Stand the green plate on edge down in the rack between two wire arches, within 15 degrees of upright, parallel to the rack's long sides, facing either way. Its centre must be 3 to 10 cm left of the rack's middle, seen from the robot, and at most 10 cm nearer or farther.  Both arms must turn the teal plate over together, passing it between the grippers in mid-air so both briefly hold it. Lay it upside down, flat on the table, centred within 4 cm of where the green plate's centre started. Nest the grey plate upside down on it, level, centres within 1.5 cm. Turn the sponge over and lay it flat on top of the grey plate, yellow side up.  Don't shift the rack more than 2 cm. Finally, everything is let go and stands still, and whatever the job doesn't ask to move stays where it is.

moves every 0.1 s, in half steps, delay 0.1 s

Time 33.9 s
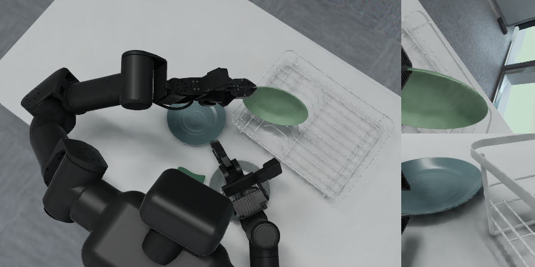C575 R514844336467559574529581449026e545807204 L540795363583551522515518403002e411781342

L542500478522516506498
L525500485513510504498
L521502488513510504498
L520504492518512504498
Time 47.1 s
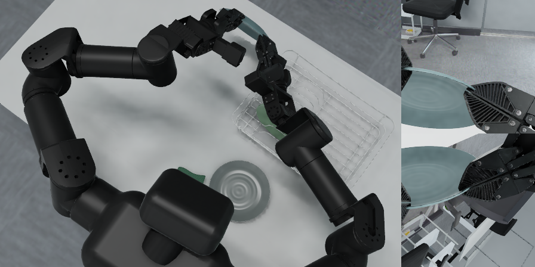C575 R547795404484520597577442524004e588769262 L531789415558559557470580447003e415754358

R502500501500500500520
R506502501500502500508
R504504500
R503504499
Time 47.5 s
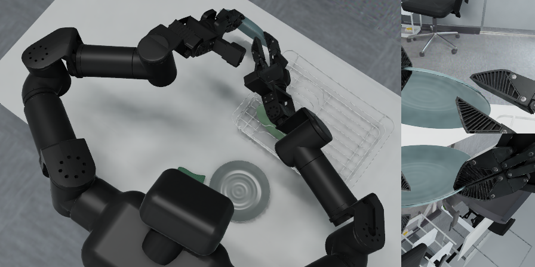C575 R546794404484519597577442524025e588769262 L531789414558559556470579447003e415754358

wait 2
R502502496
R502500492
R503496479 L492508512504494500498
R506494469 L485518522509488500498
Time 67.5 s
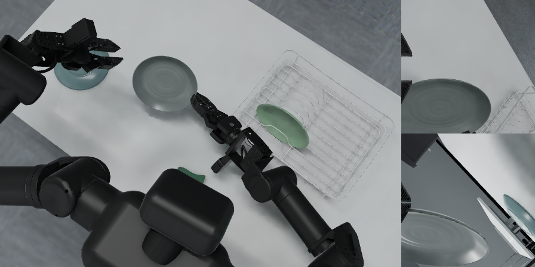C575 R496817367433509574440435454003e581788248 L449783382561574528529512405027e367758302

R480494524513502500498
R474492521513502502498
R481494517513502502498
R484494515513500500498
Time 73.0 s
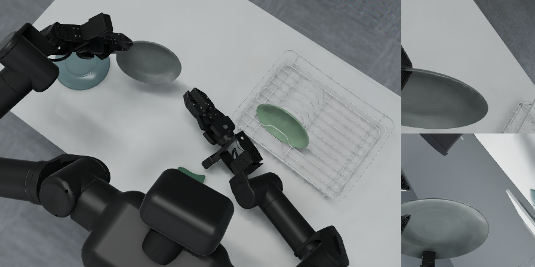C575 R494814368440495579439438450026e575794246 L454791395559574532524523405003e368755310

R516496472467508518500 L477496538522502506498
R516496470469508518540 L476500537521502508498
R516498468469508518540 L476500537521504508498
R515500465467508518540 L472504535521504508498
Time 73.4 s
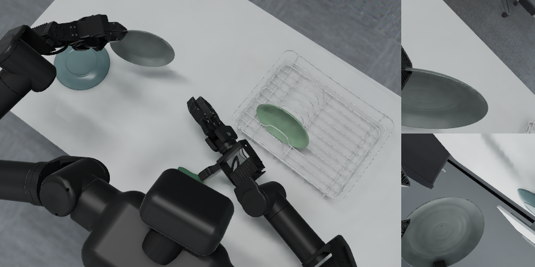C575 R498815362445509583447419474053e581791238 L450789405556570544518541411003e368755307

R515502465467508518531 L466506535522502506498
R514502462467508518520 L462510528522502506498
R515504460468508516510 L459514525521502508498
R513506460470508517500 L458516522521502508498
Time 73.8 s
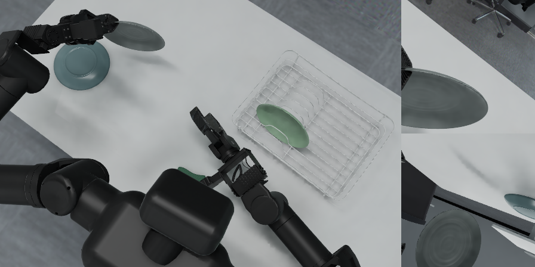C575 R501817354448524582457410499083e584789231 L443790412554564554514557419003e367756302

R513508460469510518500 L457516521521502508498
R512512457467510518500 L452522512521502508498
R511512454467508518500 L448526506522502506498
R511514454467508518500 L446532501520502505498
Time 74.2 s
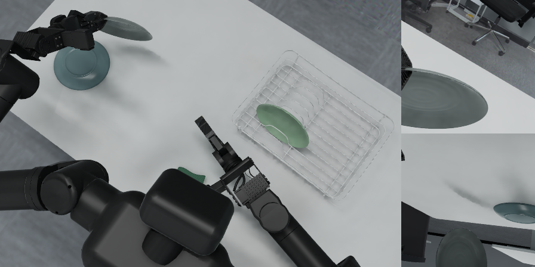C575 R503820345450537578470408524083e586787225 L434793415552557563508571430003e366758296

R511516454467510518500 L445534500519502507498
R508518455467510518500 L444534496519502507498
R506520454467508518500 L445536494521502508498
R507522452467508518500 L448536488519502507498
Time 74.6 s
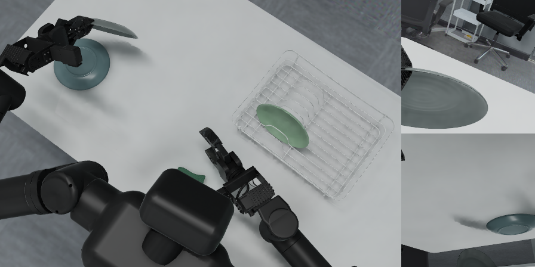C575 R505824336449549571484414548083e587786219 L423798415551549571503582442003e367760288

R507524452468510516500 L452538484517502506498
R505526453468510516500 L456536486517502506498
R502526454467510518500 L459536485515502505498
R503526457467510518500 L461532484513502504498
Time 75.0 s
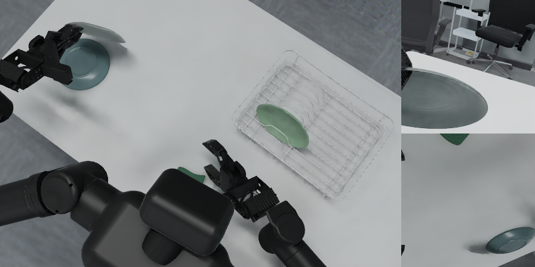C575 R506829328447558563497425566083e588784215 L416804413551542575498588452003e367762283

R500526458467508518500 L463532485513500504498
R499528460467508518500 L468530487513500504498
R500528462468510516500 L475528488514502502498
R498528463467510518500 L478522490514502502498
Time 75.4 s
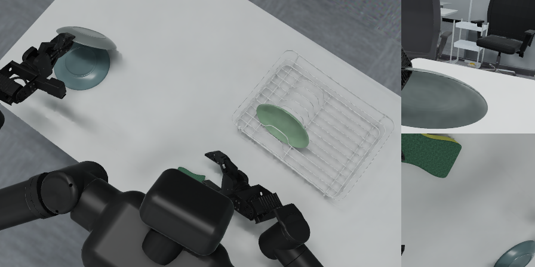C575 R506835319443565551510444582083e588784212 L409810410551536579494592462003e368763281

R496526467469508518500 L478524490512500503498
R501516483482506509500 L487512494508500502498
R500514487483506507500 L491510496508500502498
R495516482477506511500 L493508497510502503498
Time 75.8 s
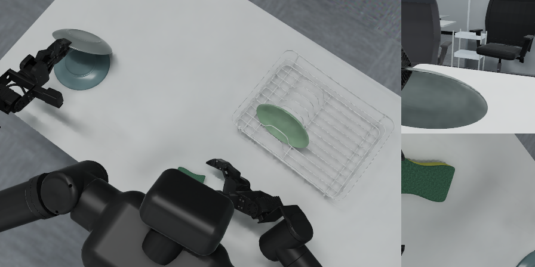C575 R505840312439568541520464591083e587784211 L405814408551530581491595471003e369765279

R495514487480506510500 L494512495506500501498
R497512492482506509500e487516500 L495508497506500501498
R497510492481504511500 L496508498506500501498
R498510495482506509500 L496508500506500501498
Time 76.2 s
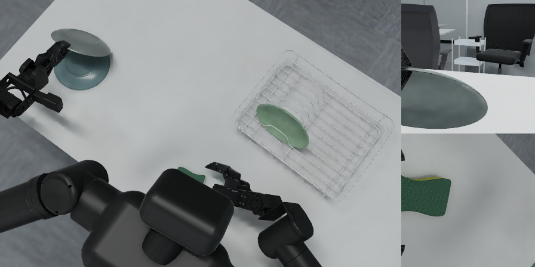C575 R504843310435568534525477594083e585786211 L404816407551527582489596474003e369766279

R500510496486506507500 L498504499
R494508495481506511500 L498506499506500501498
R495510497476506513500 L500506500509502500498
R496506503480506510500 L498508499506502501498
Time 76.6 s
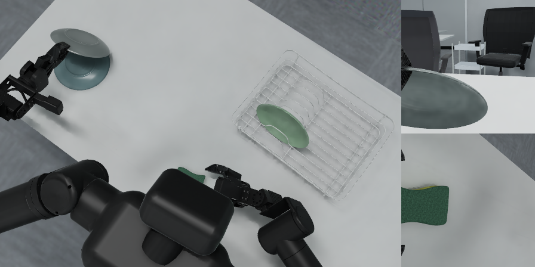C575 R503845308430567525530496595083e584789213 L404818407551524583488597479003e370767279

R500502504491504505500
R503498504
L503496504
L503496504
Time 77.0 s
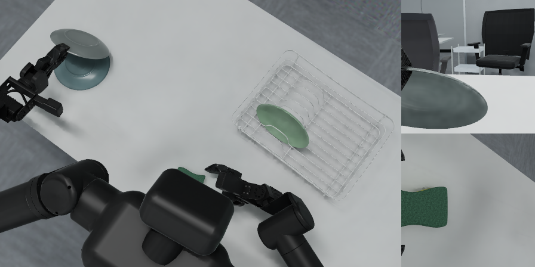C575 R503845308429567524532500595083e583790214 L403819407551523583487597480003e370768280

hold
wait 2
R484514506 L497508492
R468528511 L494516484
R458534509 L493522486
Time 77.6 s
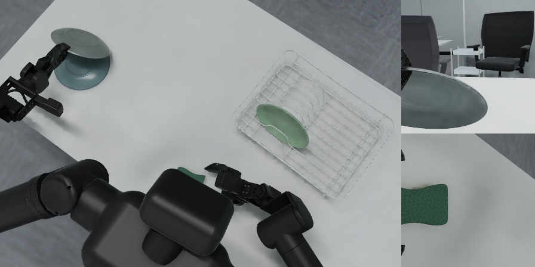C575 R501847309430567524532500595083e581791215 L403819406552522583488597481003e370768280

R460534510 L496520494
R467530509 L495516491499502502514
R472524507 L494510488499502502508
R482514505500500500460 L488520479494500504510
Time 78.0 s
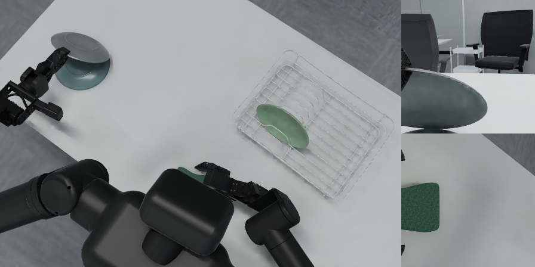C575 R495853311429567524532500595083e577795219 L403822404552522582487597481007e370769279

R490506502500498500460 L481532471493500505505
R496502500500498500460 L479544465491500505509
R498502499500500500478 L479550465491500505507
R498502499500500500490 L481556466490500506510
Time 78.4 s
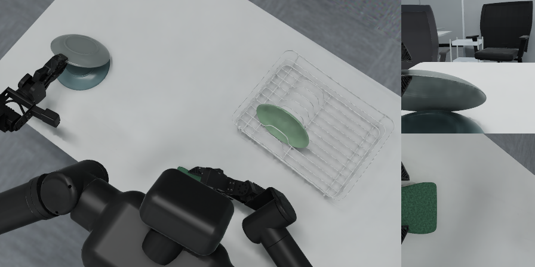C575 R493855312429567524532500595046e576796220 L400828400552527581485596478016e370768278

R498502499500500500491 L483558472490498506508
R499498497500500500491 L486556478490498506510
R499492497500500500491 L489554481491500505507
R499482497 L493546488492500503508
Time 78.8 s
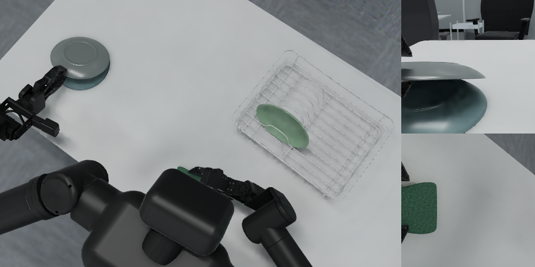C575 R493854312429567524532500595046e576796220 L397839394550534580481594472027e370768278

R499476497496500503490 L495540491494500504505
R501468498494502508490 L498532495496500505505
R505464504491504514490 L496528498
R504462506489504515490 L495520493
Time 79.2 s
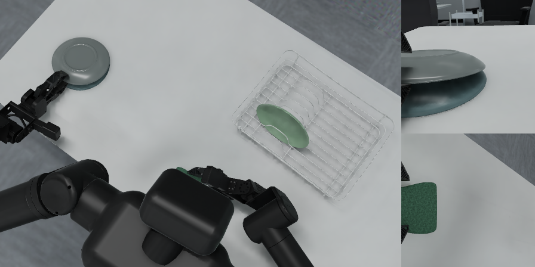C575 R492850311427564521532505595046e576796220 L396846393549538578480593468034e371769280

R504466506487504514490 L492514489
R501476507493502510490 L493508492
R503478508497502507490 L491508487
R502478505494502508490 L491506482
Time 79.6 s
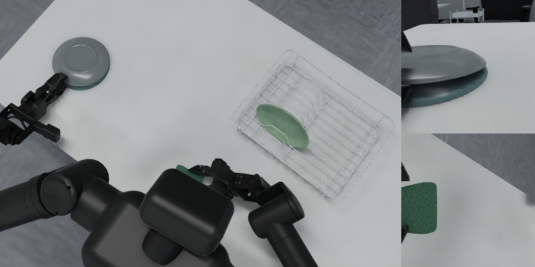C575 R492844311422559518533515593046e576796221 L395847392549538579479593469035e371770280

R501478507494502508490 L489508481
R501484507 L493508488
R504490506498502504490 L492506489
R502488505496502503490 L491504487
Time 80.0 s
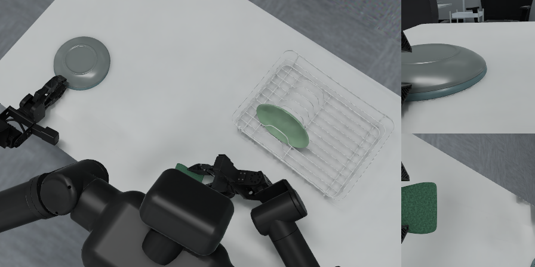C575 R492841311419556516533520592046e576796221 L394848390549537579480593469035e371769279

R502488505496502505490 L490504484
R500484504 L490504484
R502488505498500504490 L491502487
R500490504 L494502490
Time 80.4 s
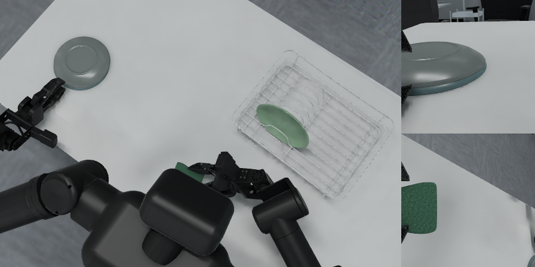C575 R492839312418555515533524591046e576796222 L393848388549538579480593468035e371769278

R502496505 L496502494
R503498504 L495502496
R504498502 L497502496
R501498503 L497502496
R501498503 L497502496
hold
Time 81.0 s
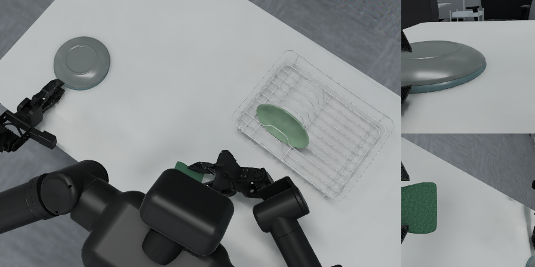C575 R492838312417554515532524591046e576797223 L392848387549538578479593468035e371768278

hold
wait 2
R499486502495502506490 L501486494498500499500
R497472505490502511490 L503472488
R498460513489504515490 L515454487495504491500
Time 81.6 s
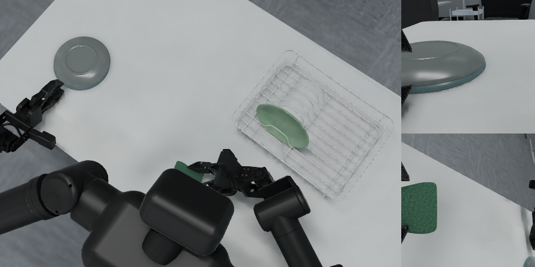C575 R492836312415551514532529590046e575797224 L392846386549539578479592467035e370766276

R499452517485504517490 L527446486490508484500
R499444521483504521490 L542434487489510481500
R499438526483506523490 L551426487488510479500
R499436530480506524490 L562420485488510479540
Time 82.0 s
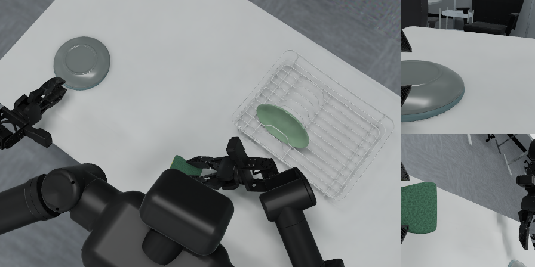C575 R491826315409541510529543586046e574798228 L399835383557538573489592462035e368760275

R498434532480506524490 L567420485489510481540
R496434536482506524490 L574420484490510480540
R496434536482506524490 L575422483490508480540
R497436539480506524490 L578426482489508481534
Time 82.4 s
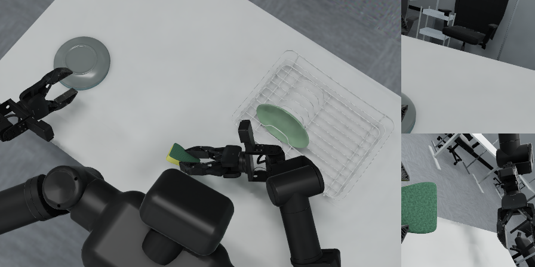C575 R490813320404526509523560577046e569800236 L413819380567534566500589454079e366753273

R497436539480506524490 L576428481489508481522
R498438541480506524490 L578428480491510482510
R497440543482504524490e488492548 L578430480491510482500
R497450539483504521490e497488539 L569440480491508482500
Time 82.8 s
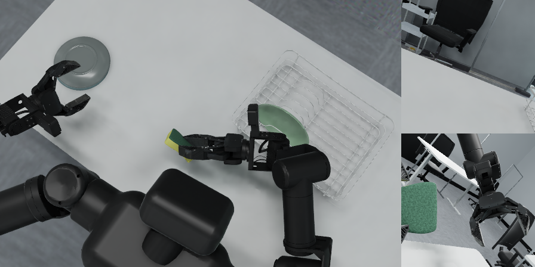C575 R489800327401509509513574566046e563801246 L429803377575529559509584447108e365747271

R501464531486504515490 L558450481492506485500
R498466528486504515490 L552456483493506488500
R498466528485504517490 L554458479491506487500
R498466528487504518490e500490522 L557458478492506485500
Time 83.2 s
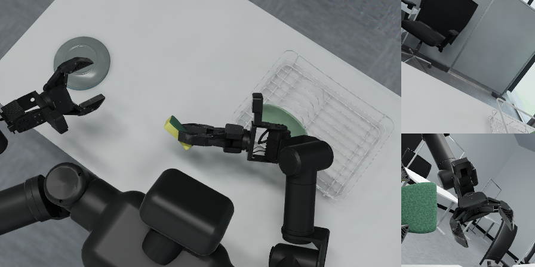C575 R488790334401496511503583555046e561799253 L443792372582523553516579441108e365744270

R498470528488504516490e508488520 L555460478492506485500
R500480527485502513490 L554462475490506484500
R496474527483502516490 L556464471489508481500
R499474526486504515490 L552468474491508482500
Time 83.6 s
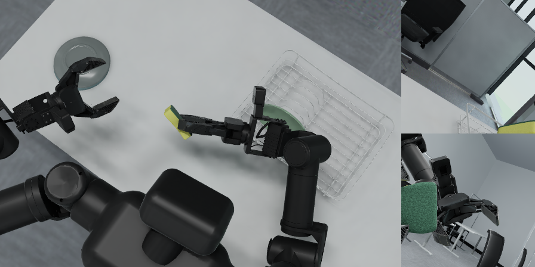C575 R488784340402486514494588547046e559798257 L454783367586516548523572435108e365742270

R499474526484504519490e499494511 L552472470489508481500
R498474528483504523490e505492509 L555472464488508479500
R497494521486502511490 L542482472490508484500
R494488522484502515490 L540484468489508481500e497502516
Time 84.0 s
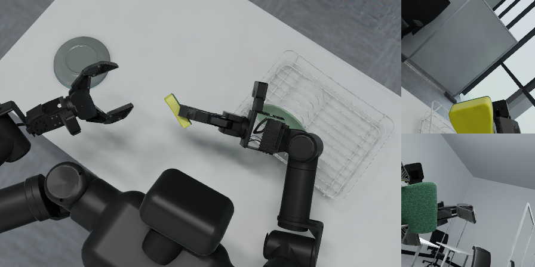C575 R488779344405476519484591538046e557798260 L463778362590509543527565429108e365743271

R493480523482504520490 L542484463487510476500
R497488516488502516490e510498498 L532492471488508483500
R497492512489502515490e521496492 L522496477490506484500
R494502513484502510490 L524496474490506480500
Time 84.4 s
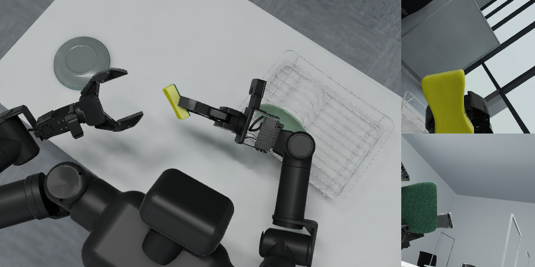C575 R488774349409465524473592529046e555798261 L470776355593499536531555422108e364744275

R490500511485502513490 L522498477489506481500
R491500509486502515490 L516502481489506481500
R492500507489502515490e512500488 L512502484491506482500
R493500505490502511490e524498487 L510506489492506485500
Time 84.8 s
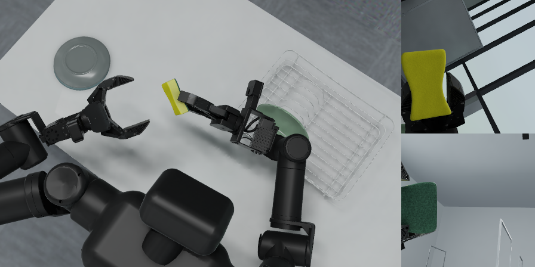C575 R487772352415457530462590522046e555799260 L474775350594490532533545417108e364748279

R490508497491498505490 L508502493493504488500
R492504498494498504490 L506502496495502491500
R493504501491500509490 L508500497493504488500
R493502501487502514490e511504481 L511500496490506484500
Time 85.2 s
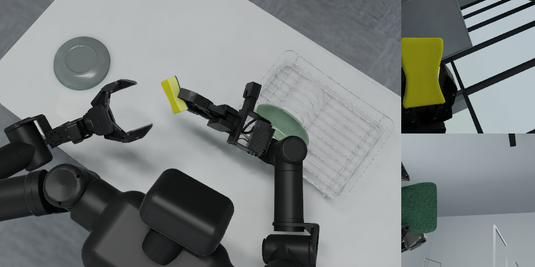C575 R486773352416456532459590518046e557799258 L475776348594484530534539414108e364751282

R489506499484502515490e516504476 L511502496489508481500
R487512494490500506490 L507502499493504488500
R489508495 L504504502e504516502
R495504497 Le503510495
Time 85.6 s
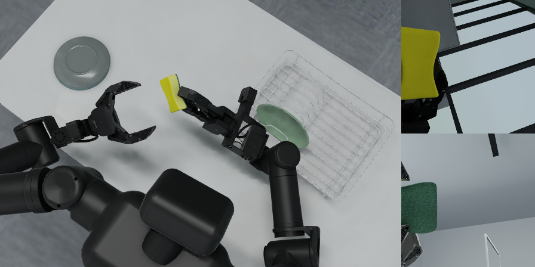C575 R486773353421451537452587512046e558800255 L477776347593477527534531411108e365754287

R495502497
R495504497
R495502496e507496499
R497502496e509496500
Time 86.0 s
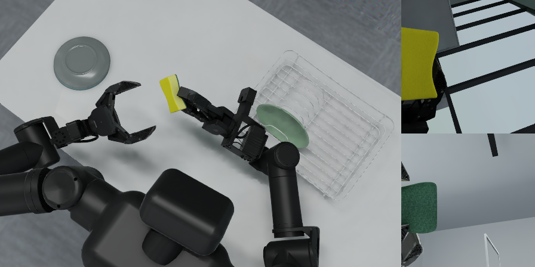C575 R485773353421451537452587511046e558800255 L477776348593477528534531411108e365755286

hold
hold
hold
L517496506
L533490514
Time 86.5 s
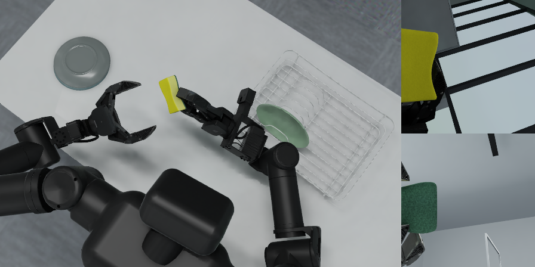C575 R485773352421451537452587511046e559800255 L477776348593477528534530411108e365755287

L527486508
L523488507
L525492508
L526488506
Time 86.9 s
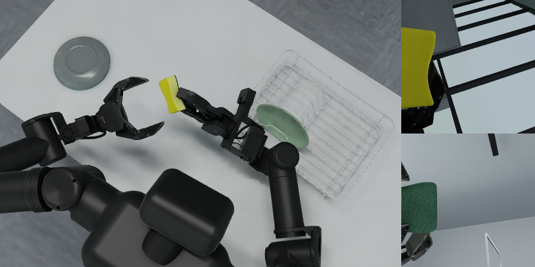C575 R485773352421452537452587511046e559800255 L483775350593477528534530411108e366757290

L519492502
L514494502
L514494502
L516494503
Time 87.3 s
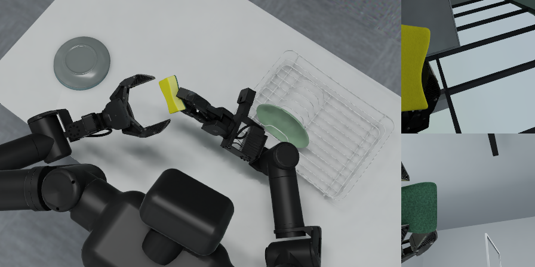C575 R485773352421451537452587511046e559800255 L486773351593477528534530411108e366758293

L514494502
L511494501
L507494499501502498460
L506496501501502498460
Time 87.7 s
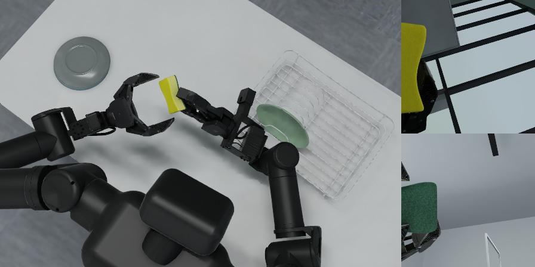C575 R485773352421451537452587511046e559800255 L489773352593477528534530411106e366759294

L504498502500500500464
L500498500500500500480
R496502498 L501500498500500500491
R496502498 L501500498500500500491
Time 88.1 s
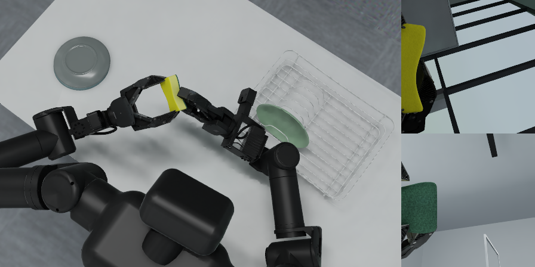C575 R486773353421451537452587511046e559799255 L489772352593476528534530411078e367759295

L501500498500500500491
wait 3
R496500498500498500539
R496500498500498500539
R499502502500500500531
R505502504500502500514
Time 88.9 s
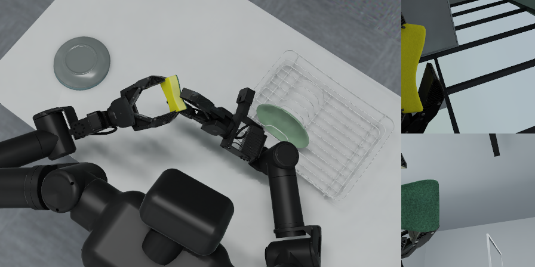C575 R484773352420452536452587511080e559799255 L489772352593476527534530411078e367759295

R505498503
R504498502
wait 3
R504502497
R506504496
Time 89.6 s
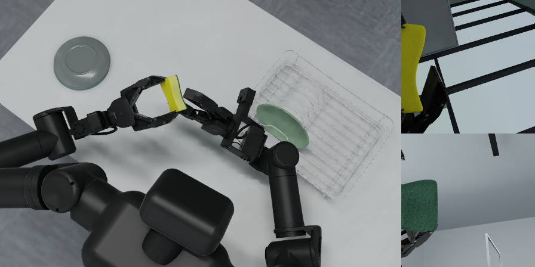C575 R485773352421451537452587511084e560799255 L489772352593476528534530411078e366759295

R515510492 L489504510494496504490
R523516489e533488491 L478506518489490508490
R522514491e537486493 L466518530483484512490
R511512492 L458530537477480516490
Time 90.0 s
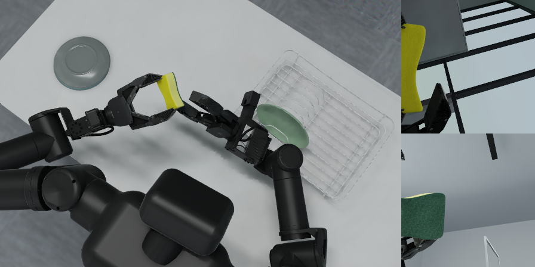C575 R489775351421451537451586512084e562799254 L487774355592482534538526411078e365756292

R505502494 L454538540477480516490
R505502494 L455538538481482513490
R504502495 L461536535484486510490
R504500495e518490500 L461534535487486509490
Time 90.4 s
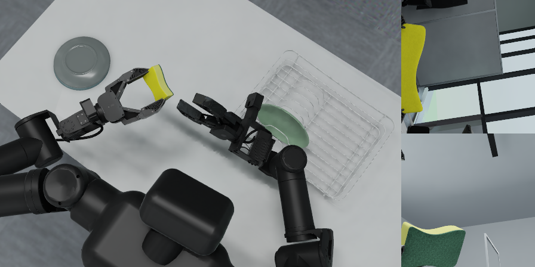C575 R491776350421451537452587512084e566797253 L477782364587498549549515414078e364749285

R507500495e521488499 L456538537486486511490e499490479
R503504493 L452542541484486510490
R503502495 L452540541487488509490
R504500495 L452542541487488509490
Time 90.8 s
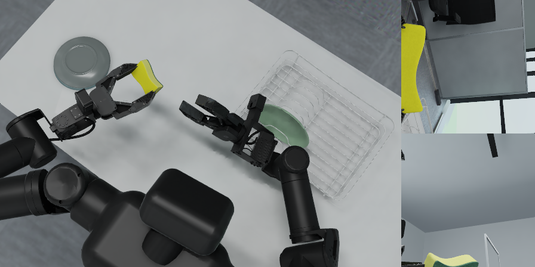C575 R492776350421451537452587512084e568796252 L469790371583508556555510417078e364747282

R505498494 L450542540487488509490
R505496494 L451542538487488509490
R504496495 L450542540489488510490
R506498496e516490499 L451540538489488510490e501504498
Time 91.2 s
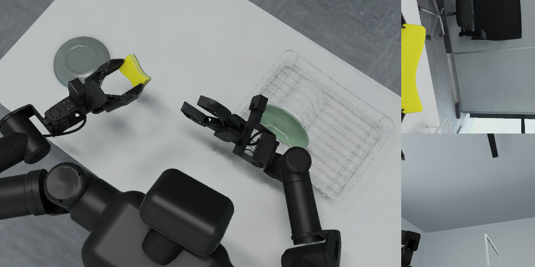C575 R493776349421451537452587511084e569796251 L459798379576519562562506422078e363745283

R506496496e516490499 L448540539487488509490e501506498
R504498495 L449536542488488507490
R504498495 L450534540489490508490
R504498495 L451536538489490508490
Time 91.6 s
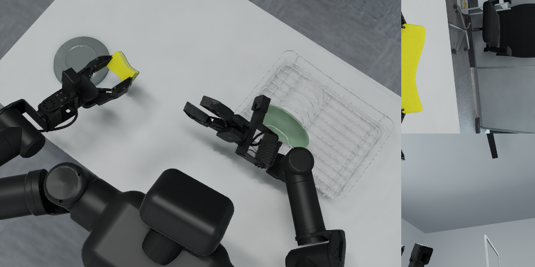C575 R495775348421451537452587512084e571795251 L449808386569531565568502427078e363746283

R505496494 L448538539489488508490
R505496494 L448538539489488508490
R504496495 L448536539489488508490
R504496497 L448536539489488508490
